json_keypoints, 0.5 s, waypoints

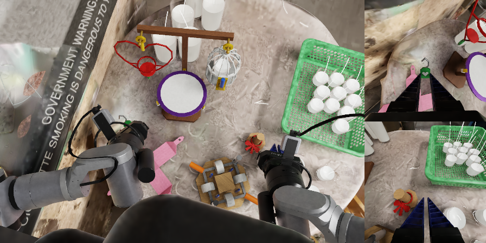R 415 -212 57, 77 4 -64, 6 -100 0, 11. L 341 226 90, 57 30 -77, 73 -62 29, 25. Camera 138 7 914, 30 9 -95, 27 -96 0
{"right": {"points": [323.5, -217.0, 133.7, 414.5, -196.6, 56.7, 416.2, -227.5, 56.7]}, "left": {"points": [272.7, 190.2, 182.3, 357.3, 212.3, 97.1, 324.7, 240.3, 83.8]}}

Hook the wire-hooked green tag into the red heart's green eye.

{"right": {"points": [323.5, -217.1, 133.8, 414.5, -196.9, 56.8, 416.2, -227.4, 56.8]}, "left": {"points": [294.1, 186.3, 156.7, 398.0, 200.3, 95.9, 385.7, 231.4, 91.4]}}
